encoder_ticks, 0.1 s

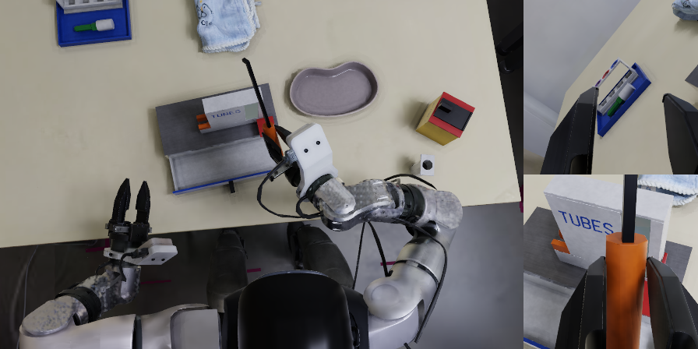R joints -57 -43 33 -42 109 37 -67, 286 2 198, 78 51 -37, 51 -86 -11, 18. L joints 8 102 -55 -22 -3 -24 76, 228 239 136, 98 -19 8, -4 -57 -82, 33. Camera 114 31 921, 15 -1 -99, -7 -100 0
1400,1554,2425,1569,3289,2468,1280,18,2143,3214,1423,1801,2019,1770,2908,33

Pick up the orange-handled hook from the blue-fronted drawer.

1423,1618,2399,1598,3242,2386,1272,0,2143,3214,1423,1801,2019,1770,2908,33
